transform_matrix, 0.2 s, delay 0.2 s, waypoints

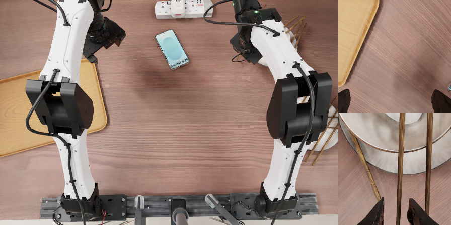R 465 -230 83, 21 -25 -95, -77 -64 0, 20. L 434 205 152, -2 -1 -100, 69 -72 -1, 80. Camera 16 18 889, 30 1 -95, -1 -100 -1
right matrix: 0.606 -0.767 0.209 0.465 -0.726 -0.641 -0.247 -0.230 0.324 -0.002 -0.946 0.083; gripper: 0.020
left matrix: 0.722 0.692 -0.022 0.434 0.692 -0.722 -0.007 0.205 -0.020 -0.010 -1.000 0.152; gripper: 0.080

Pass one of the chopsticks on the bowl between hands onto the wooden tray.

right matrix: 0.610 -0.767 0.198 0.468 -0.722 -0.642 -0.258 -0.235 0.325 0.014 -0.946 0.074; gripper: 0.019
left matrix: 0.723 0.690 -0.014 0.433 0.690 -0.724 -0.005 0.204 -0.014 -0.006 -1.000 0.152
